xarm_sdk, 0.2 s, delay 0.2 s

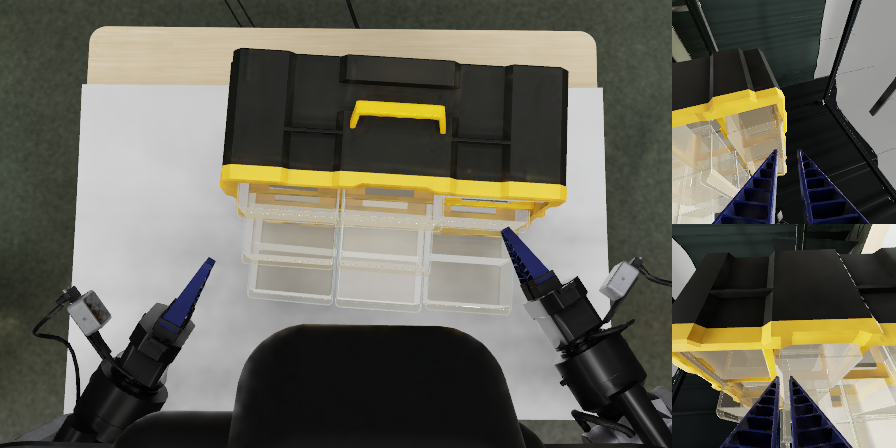R 284 -222 196, 88 47 0, 0 0 -100, 12. L 233 145 283, 83 -49 28, -31 2 95, 22. Camera 134 -5 1233, 16 0 -99, 0 -100 0
right.set_servo_cartesian([284.1, -222.2, 195.7, -90.0, -0.1, -62.0])
right.set_gripper_position(95)
left.set_servo_cartesian([232.8, 144.9, 283.0, 73.8, -7.8, 61.7])
left.set_gripper_position(178)

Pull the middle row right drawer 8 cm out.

right.set_servo_cartesian([225.7, -218.7, 195.7, -90.0, 0.0, -62.0])
right.set_gripper_position(0)
left.set_servo_cartesian([232.8, 144.8, 283.0, 73.8, -7.8, 61.7])
left.set_gripper_position(183)
